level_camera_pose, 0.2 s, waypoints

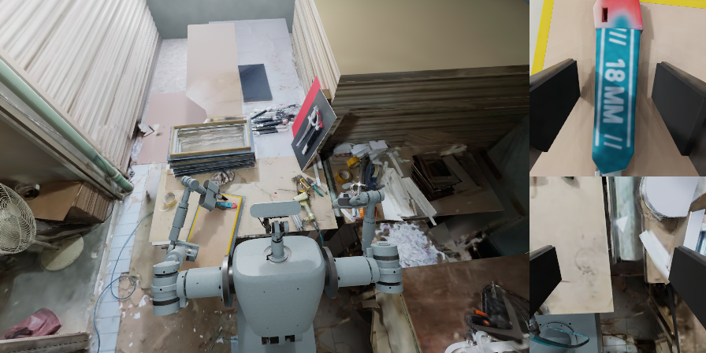R 431 1266 528, -3 96 26, 100 2 2, 88. L -254 1312 566, 50 86 -4, -10 1 -100, 56. Camera 1375, -1 87 50, 100 1 0
R608817382497596526600502502088 L436828391550586496490501400056

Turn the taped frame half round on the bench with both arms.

R608817382497596526600502502082 L436828391550586496490501400055
